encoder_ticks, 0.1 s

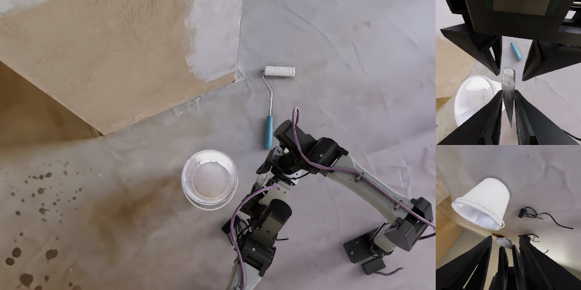R joints 26 106 94 -61 -34 88, 328 -50 206, -2 61 -79, -84 -44 -31, 42. L joints -54 94 74 -29 -19 11, 302 -16 213, 63 -32 -71, -71 -60 -36, 18. Camera 292 116 1273, 16 -7 -98, -40 -92 0
2339,3251,3119,1352,1662,3047,42,1435,3112,2892,1714,1833,2168,18

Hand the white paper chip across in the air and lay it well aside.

2340,3250,3118,1359,1670,3051,32,1435,3112,2892,1714,1833,2168,13
